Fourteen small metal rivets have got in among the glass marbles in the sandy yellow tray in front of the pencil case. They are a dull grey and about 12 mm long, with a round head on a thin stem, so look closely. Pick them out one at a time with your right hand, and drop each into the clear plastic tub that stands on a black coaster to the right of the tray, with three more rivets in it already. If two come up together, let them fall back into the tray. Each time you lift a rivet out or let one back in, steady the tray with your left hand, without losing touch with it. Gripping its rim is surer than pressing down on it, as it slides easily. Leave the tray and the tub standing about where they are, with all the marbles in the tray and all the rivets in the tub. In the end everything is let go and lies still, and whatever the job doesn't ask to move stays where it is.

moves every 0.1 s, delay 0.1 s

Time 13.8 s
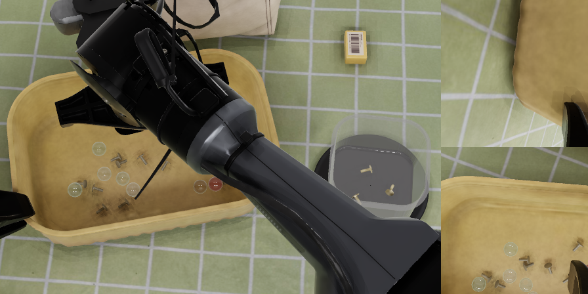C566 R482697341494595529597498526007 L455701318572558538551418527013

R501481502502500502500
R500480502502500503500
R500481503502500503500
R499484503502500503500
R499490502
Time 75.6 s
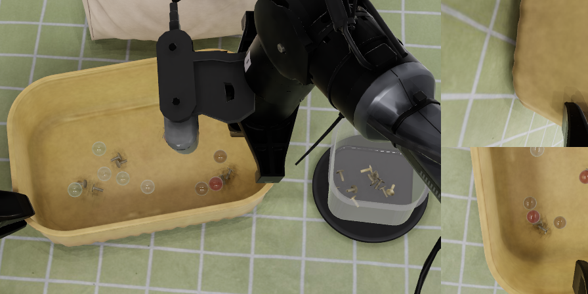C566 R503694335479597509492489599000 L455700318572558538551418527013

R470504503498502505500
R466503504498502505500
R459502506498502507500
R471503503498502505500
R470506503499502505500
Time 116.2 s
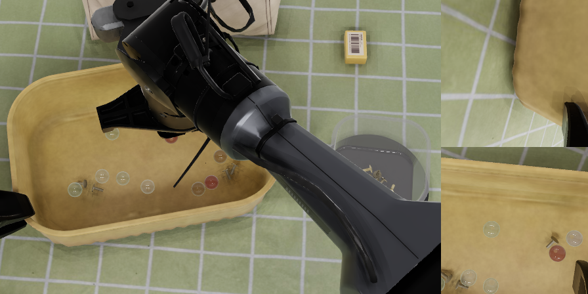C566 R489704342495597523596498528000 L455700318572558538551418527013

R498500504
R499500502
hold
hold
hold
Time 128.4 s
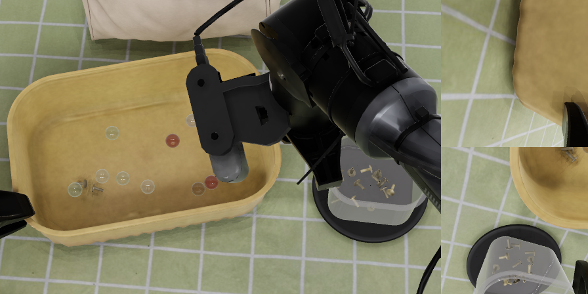C566 R518694334506599515472487595000 L455700318572558538551418527013

R479507503502477494500
R480509503502478494500
R481513503501478493500
R482516503500478492500
R486520502499484494500
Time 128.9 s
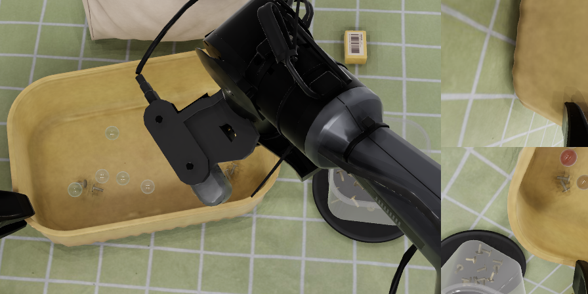C566 R510695336508598521443487581000 L455700318572558538551418527013

R490521501498491496500
R493520500498496497500
R495517501
R495515501
R495514501
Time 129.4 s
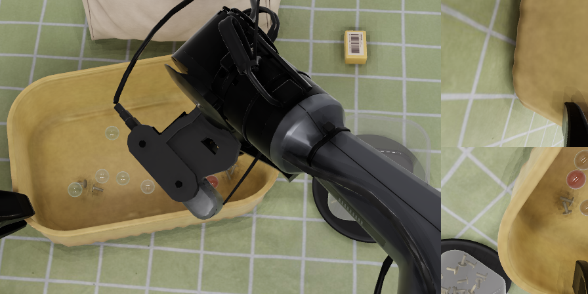C566 R507701336511597520433492574000 L455700318572558538551418527013

R495514501499499499500
R494514501
R494513501
R496510500
R496507501
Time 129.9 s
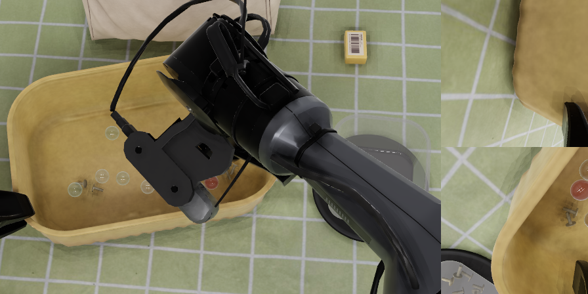C566 R506704337512597519433494574000 L455700318572558538551418527013

R497505501
R497505501
R498505500
R498506500
R498505500
R499504499
R500503499
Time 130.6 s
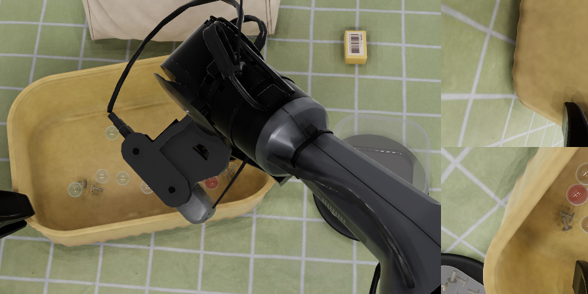C566 R505705337512597519432493573000 L455700318572558538551418527013

hold
hold
hold
hold
hold
hold
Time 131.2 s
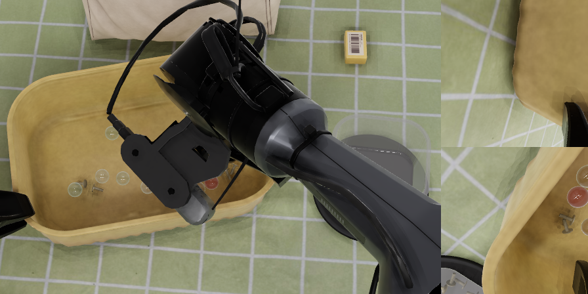C566 R505706337511597519432494573000 L455700318572558538551418527013

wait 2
R498505506497499502500
R495511512495499504500
R496516511496499504500
R498517507497500503500
R499515503
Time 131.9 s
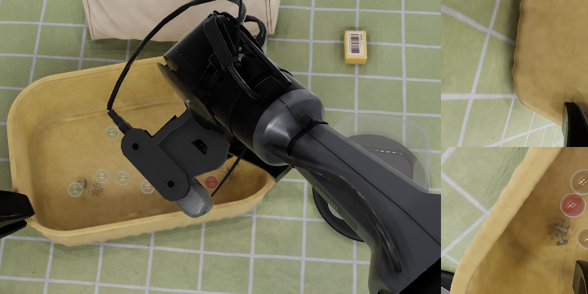C566 R504711339509598516432495573000 L455700318572558538551418527013

R498514503
R498509501
R499506500
R497502495
R495502491
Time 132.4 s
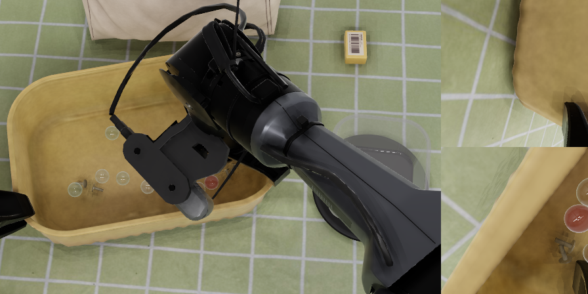C566 R504714340509598516432494573000 L455700318572558538551418527013

R493502488
R492502485
R491502482
R491502482
R494501487
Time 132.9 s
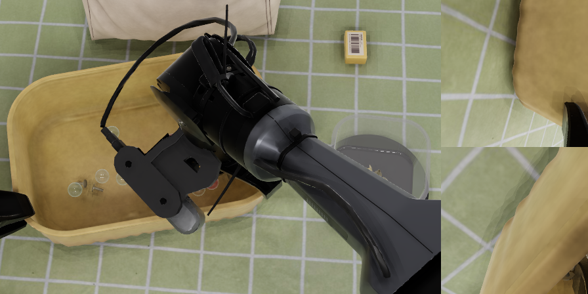C566 R501714336508598516432494573000 L455700318572558538551418527013

R496501492
R499488495
R500474496500501499500
R503474500501500499520
R506476503502500499520
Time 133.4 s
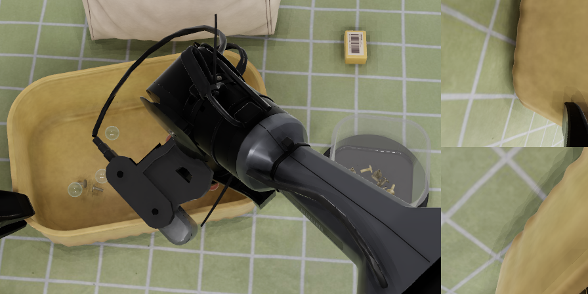C566 R500712334509598515432495573004 L455700318572558538551418527013

R508484506502500499512
R509488507
R510489508502501499500
R511489508
R510489508502500498500
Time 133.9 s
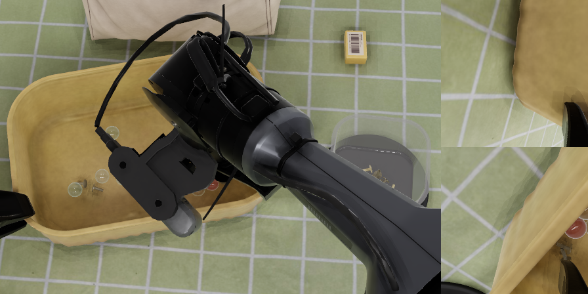C566 R502709335510598517432494573019 L455700318572558538551418527013

R509491506
R507492504
R505493503
R504493502
R504493502
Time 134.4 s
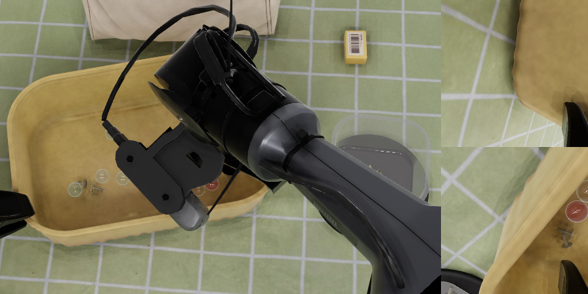C566 R503708336511598518432494573019 L455700318572558538551418527013

R504493502
R503494502
R501495502
R500497502
R499498501
hold
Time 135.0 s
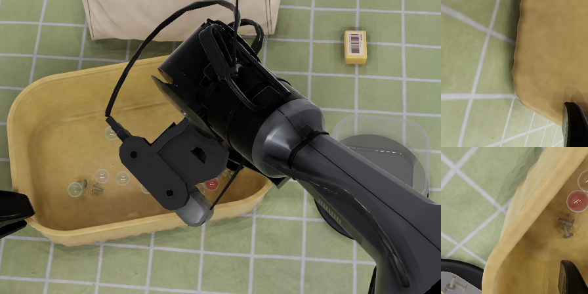C566 R504707337511598518432494573019 L455700318572558538551418527013

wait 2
R500501499500493498500
R501503499500487496500
R501504498500481494500
R500507497500479494500
R500508496499481494500
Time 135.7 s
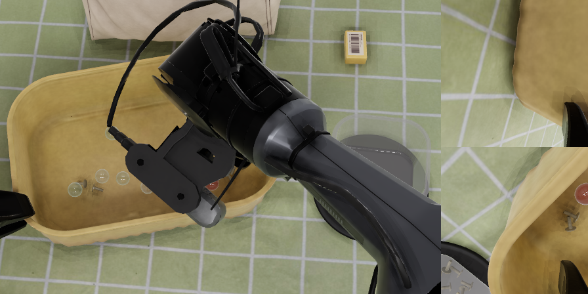C566 R505706337513597520423497564019 L455700318572558538551418527013

R498508496499483495500
R498508496500484496500
R498509496500484496500
R498514497500489497500
R497519498500494499500
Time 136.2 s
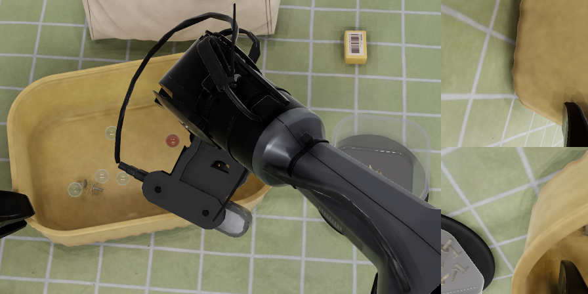C566 R506707337515597521412503547019 L455700318572558538551418527013

R497523498
R497526498
R498522497499499499495
R499517497499499499495
R499512496499499499492
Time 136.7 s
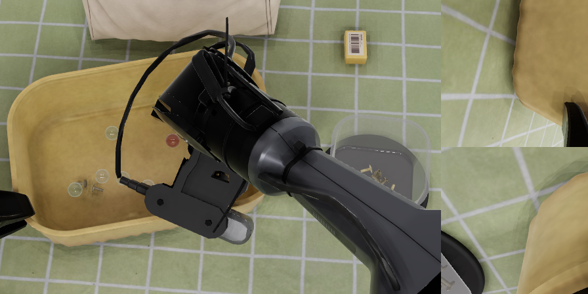C566 R505712337514596523409503541017 L456700318572558538551418527013

R499510497499500499493
R499510497499500499494
R499510496499500499495
R499508497499500500495
R500507498
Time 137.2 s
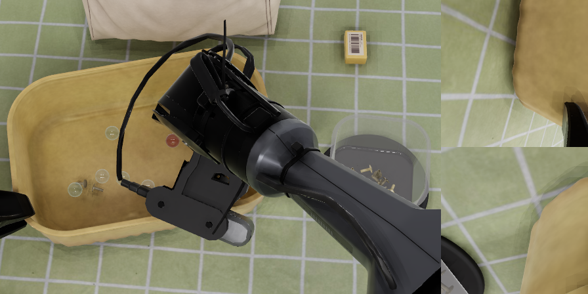C566 R505713337514596523409504541002 L456700318572558538551418527013

R499503499
R499503498
R499503498
R500498499
R500492498
R501473498
R502454497
R510437497502500502500
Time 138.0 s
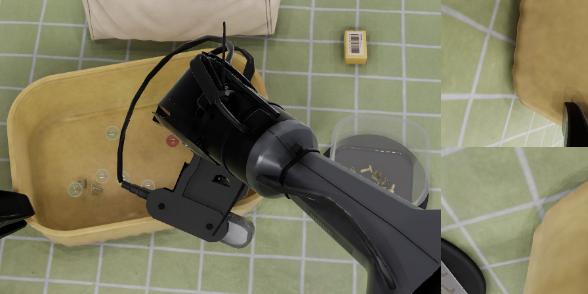C566 R506712336515596522409504541000 L456700318572558538551418527013

R518429496504500503500
R516449498504500503500
R513473498
R508490498
R506494498
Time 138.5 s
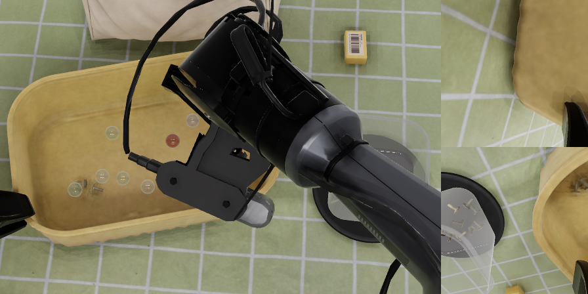C566 R508695336511596527409499541000 L456700318572558538551418527013

R504493499
R504493500
R504493500
R502494500
R500496500
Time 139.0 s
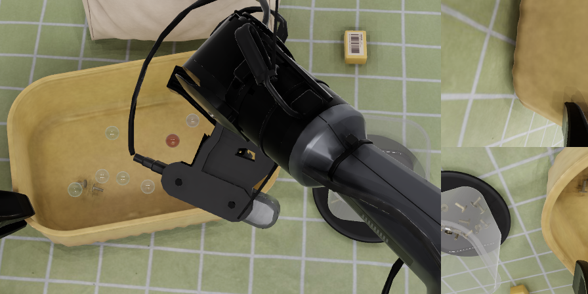C566 R509694335512596526409500541000 L456700318572558538551418527013

R499498500
R499498501
R499498501
R499499501
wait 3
R496505502500506502500
R493510503499512503500
R492516503499517504500
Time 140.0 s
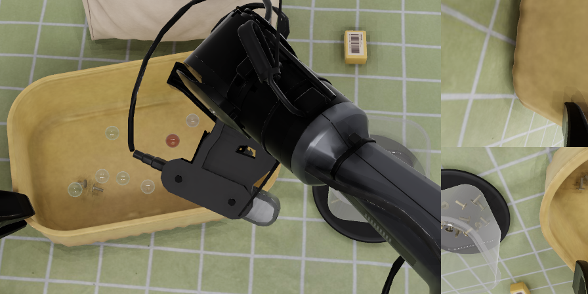C566 R509693336511596526410499543000 L456700318572558538551418527013

R494522501497519504500
R495524499497519504500
R495522499497518503500
R497517500498513502500
R497515500498509501500
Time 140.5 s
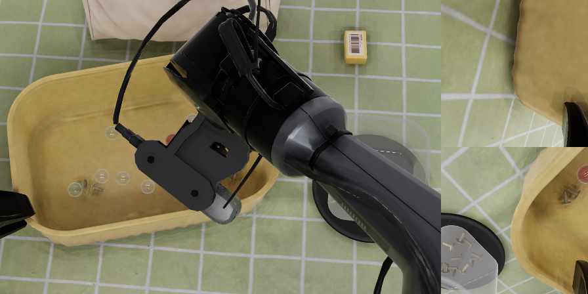C566 R507699336512597522423495563000 L456700318572558538551418527013

R498514499498507501500
R498515499498506500500
R498515500498505500500
R498515500499505500500
R499514500499505500500
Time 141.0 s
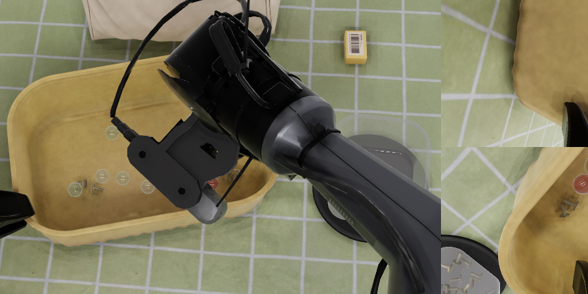C566 R506703337512597519428495569000 L456700318572558538551418527013

R499510500499504500500
R499508500
R499506500
R499506500
R499506500
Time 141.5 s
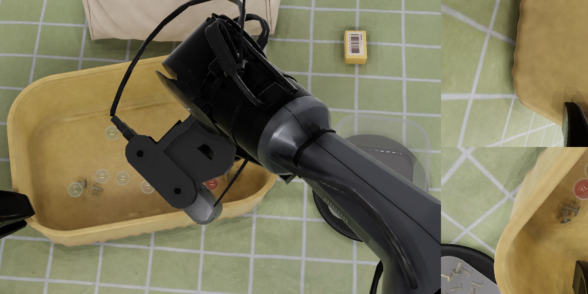C566 R506704337513597519430496571000 L456700318572558538551418527013

R499506499
R499505499
R499503500
hold
hold
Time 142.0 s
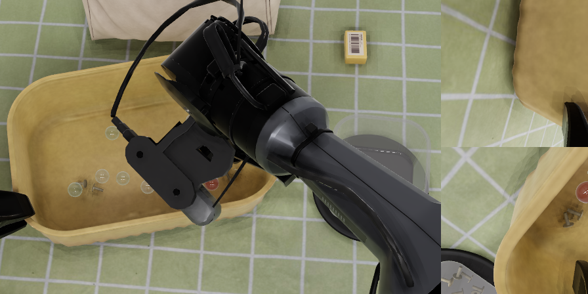C566 R506706336513598518431496572000 L456700318572558538551418527013

hold
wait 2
R500503492
R501506484498499499500
R502508482
R501507483
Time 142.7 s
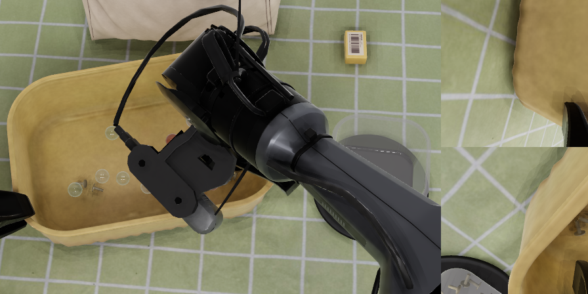C566 R507708334515598516431498573000 L456700318572558538551418527013

R500510490
R499514495
R499515499
R500515500
R501512500
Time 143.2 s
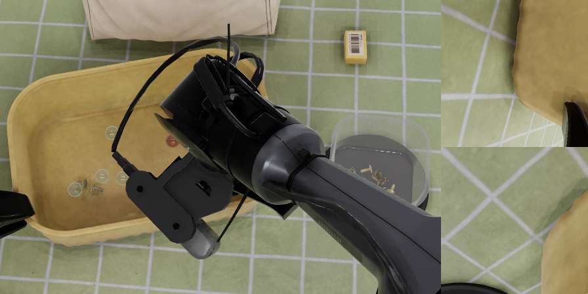C566 R506712331514598516431498572000 L456700318572558538551418527013

R502509500
R501505505
R500503509
R499501514
R500501516
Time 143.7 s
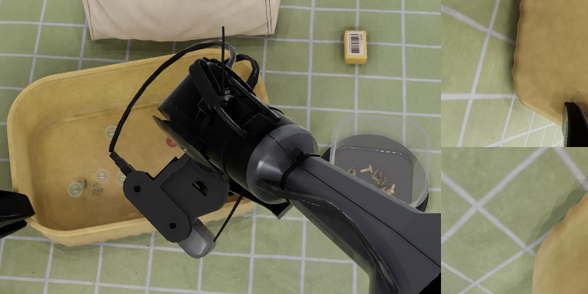C566 R505714332513598517431497572000 L456700318572558538551418527013

R503500511
R504500505
R505489501
R505478500
R502474507502499501520
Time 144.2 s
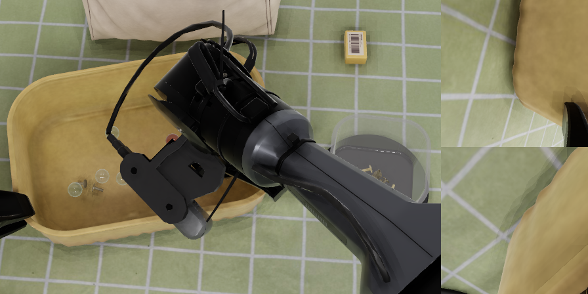C566 R504714336513598517431497572000 L456700318572558538551418527013

R499473516504499504520
R499480514504499503513
R501488508
R503493502
R503495501
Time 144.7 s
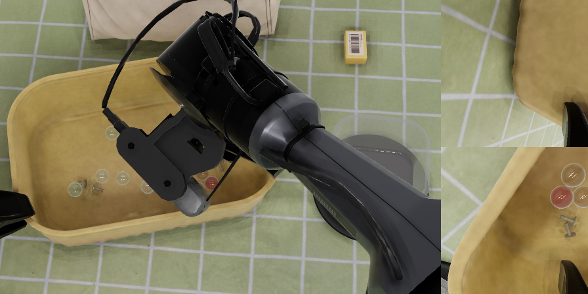C566 R503707340510597520431492572019 L456700318572558538551418527013

R503495501
R503495501
R502495501
R502496501
R501497501
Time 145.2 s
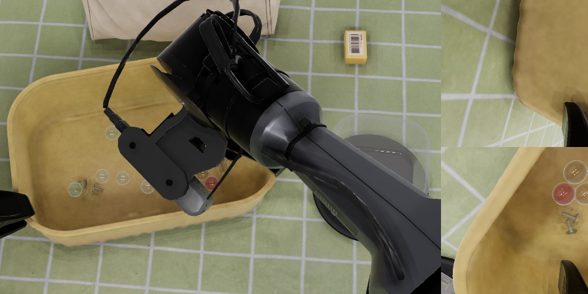C566 R504707340510597520431493572019 L456700318572558538551418527013

hold
hold
hold
R498507496498492498500
R496512492496485496500
R496519492496487496500
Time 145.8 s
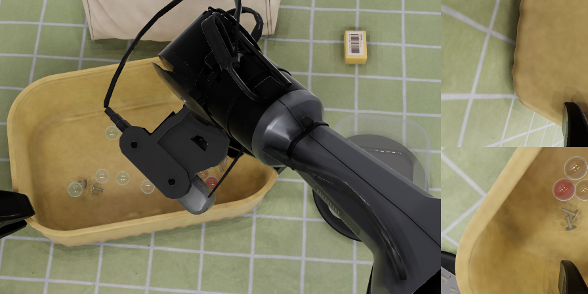C566 R504706340510597520428493569019 L456700318572558538551418527013

R497525493497492496500
R497529495497497498500
R497530496498499499500
R497522497499499499495
R497515496499500500495
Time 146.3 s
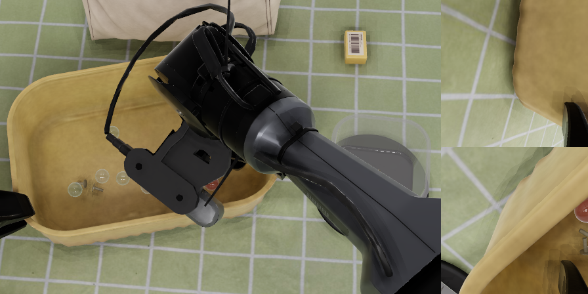C566 R504712339512598518422498562019 L456700318572558538551418527013

R498511496499499500492
R498509497499500500493
R498509496499500500494
R497509496499500500495
R498508497499500500495
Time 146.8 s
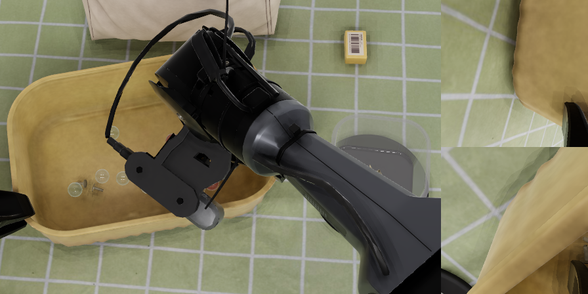C566 R504713339512598518422498562007 L456700318572558538551418527013

R499508498499500499495
R499507498499500499495
R500501498499500499506
R500496497
R501476497502500501500
R503456497504500503500
